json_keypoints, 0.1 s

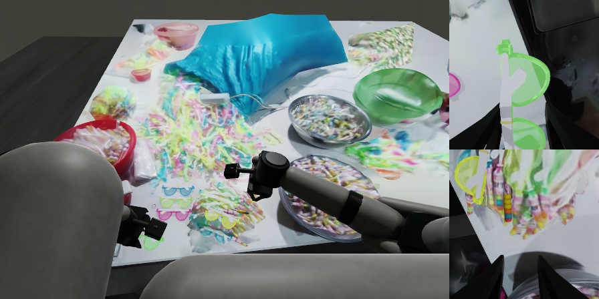R 451 -44 159, 2 9 -100, 98 -20 1, 32. L 326 295 119, -5 -16 -99, -97 26 0, 39. Base. Camera 61 58 757, 70 0 -71, 0 -100 0
{"right": {"points": [447.9, -54.1, 278.2, 425.4, -38.3, 158.6, 476.3, -48.7, 158.9]}, "left": {"points": [331.2, 314.7, 237.2, 297.2, 302.7, 119.0, 354.3, 287.3, 118.9]}, "base": [0.0, 0.0, 0.000]}

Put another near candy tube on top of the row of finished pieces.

{"right": {"points": [448.6, -81.3, 278.3, 424.9, -64.6, 158.8, 477.5, -75.7, 158.9]}, "left": {"points": [331.3, 314.6, 237.2, 300.2, 302.0, 119.0, 351.4, 288.1, 118.9]}}
